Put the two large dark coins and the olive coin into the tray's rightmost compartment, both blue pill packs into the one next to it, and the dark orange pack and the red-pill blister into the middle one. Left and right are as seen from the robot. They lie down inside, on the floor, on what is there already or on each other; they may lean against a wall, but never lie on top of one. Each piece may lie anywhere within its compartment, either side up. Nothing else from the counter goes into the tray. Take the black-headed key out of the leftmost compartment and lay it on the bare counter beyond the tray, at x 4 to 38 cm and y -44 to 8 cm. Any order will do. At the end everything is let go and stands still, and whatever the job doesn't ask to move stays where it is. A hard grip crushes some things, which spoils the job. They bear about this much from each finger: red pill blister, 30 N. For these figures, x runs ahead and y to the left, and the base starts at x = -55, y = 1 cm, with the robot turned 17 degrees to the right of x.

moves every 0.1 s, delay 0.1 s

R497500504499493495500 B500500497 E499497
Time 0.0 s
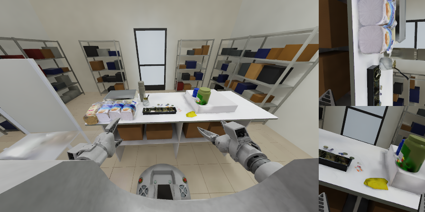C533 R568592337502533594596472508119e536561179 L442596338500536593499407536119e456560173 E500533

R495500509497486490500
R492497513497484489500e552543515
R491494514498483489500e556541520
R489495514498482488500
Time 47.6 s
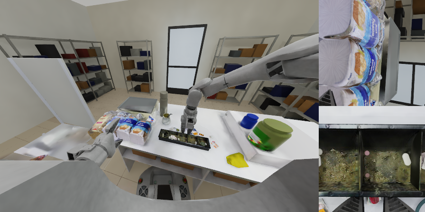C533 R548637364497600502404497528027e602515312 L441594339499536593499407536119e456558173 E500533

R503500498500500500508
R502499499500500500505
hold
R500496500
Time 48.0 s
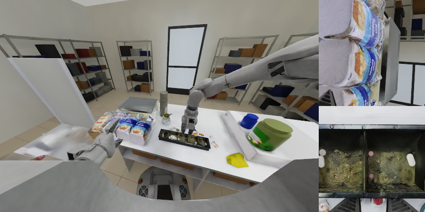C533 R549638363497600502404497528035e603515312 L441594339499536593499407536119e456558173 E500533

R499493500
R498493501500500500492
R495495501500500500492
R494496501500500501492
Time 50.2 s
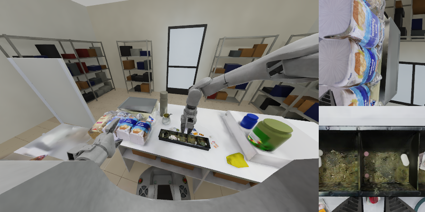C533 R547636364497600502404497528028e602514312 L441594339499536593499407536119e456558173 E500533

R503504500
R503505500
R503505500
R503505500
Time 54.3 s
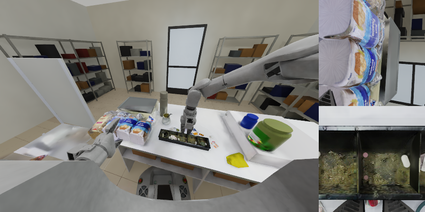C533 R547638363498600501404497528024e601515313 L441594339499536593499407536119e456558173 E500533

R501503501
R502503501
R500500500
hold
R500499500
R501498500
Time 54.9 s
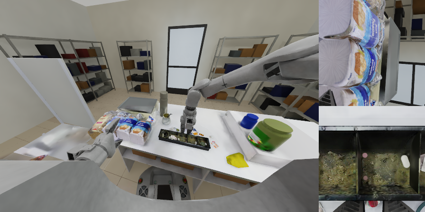C533 R547638363498600501404497528024e601515313 L441594339499536593499407536119e456558173 E500533

hold
R501500501
R501502500
R501503500500500500495
R501503500500500500495
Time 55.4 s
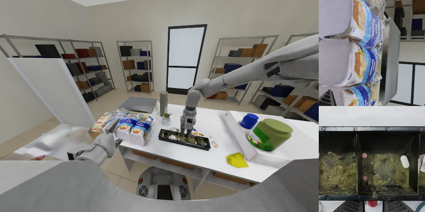C533 R546638363498600501404497528024e601515313 L441594339499536593499407536119e456558173 E500533

R502502500500500500495
R502502500500500500495
R502502500500500500495
R502502500500500500495
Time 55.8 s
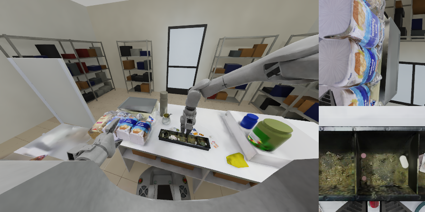C533 R546638363497600501404497528017e601515313 L441594339499536593499407536119e456558173 E500533

R502502500500500500495
R502502500500500499495
R503498502500500499508
R503495504
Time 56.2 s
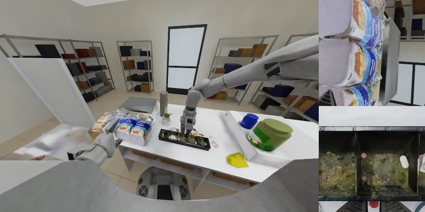C533 R546638363497600501404497528016e602515313 L441594339499536593499407536119e456558173 E500533

R502477503
R500460503
R498469504
R499487503
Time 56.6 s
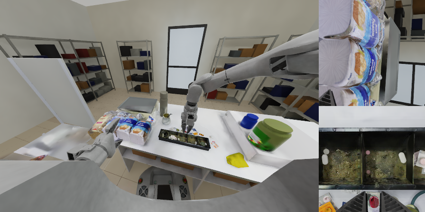C533 R547630364498600501404498528016e602512312 L441594339499536593499407536119e456558173 E500533

R499498499
R499499499
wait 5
R496496495
R492492490
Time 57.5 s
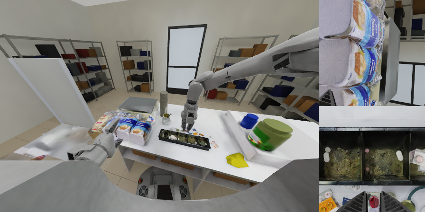C533 R547628364498600501404498528016e603510312 L441594339499536593499407536119e456558173 E500533

R488496484
R486501482
R489503484
R495508491
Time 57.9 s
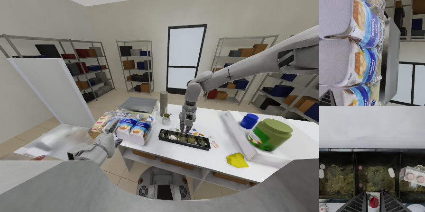C533 R542626358498600501404497528016e603508311 L441594339499536593499407536119e456558173 E500533

R498512495
R499514496
R499513497
R499510498
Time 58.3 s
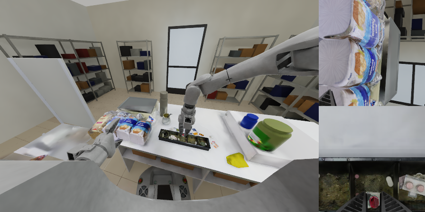C533 R540630356497600501404497528016e603509311 L441594339499536593499407536119e456558173 E500533

R500509499
R501509500
R502509500
R502508501
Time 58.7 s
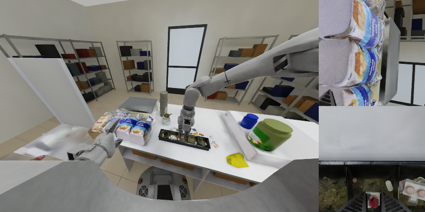C533 R540632355497600501404497528016e602511312 L441594339499536593499407536119e456558173 E500533

R502508501
R502507501
R502505501500500500514
R502504502500500500505
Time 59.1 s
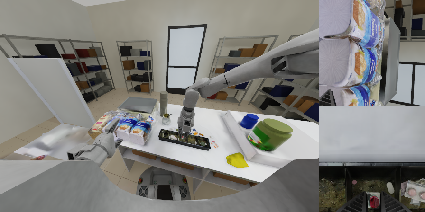C533 R540634355497600501404497528019e602511312 L441594339499536593499407536119e456558173 E500533

R502503501
R502503500
R502503500
R501502500
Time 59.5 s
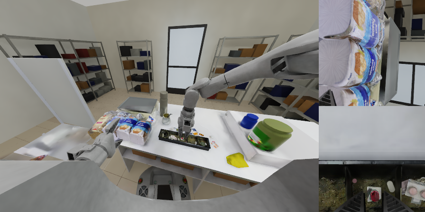C533 R540634355497600501404497528022e602512312 L441594339499536593499407536119e456558173 E500533

hold
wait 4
R500491500
R500482500500499500500
R493469501500495500511
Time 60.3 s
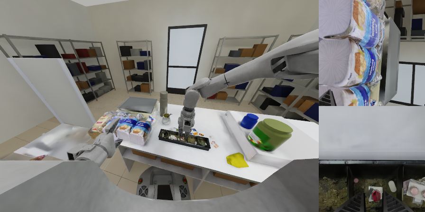C533 R541634355498600501404497528022e602512312 L441594339499536593499407536119e456558173 E500533

R486462503501492500511
R474473505501492500507
R466486506500494501500
R463494505500494500500
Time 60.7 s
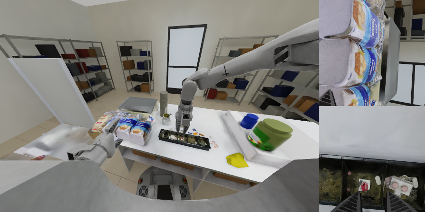C533 R534622357498600502402497519031e599506314 L441594339499536593499407536119e456558173 E500533

R476498502500496500500
R475500501499496500500
R469499503499495500500
R466500503499495500500
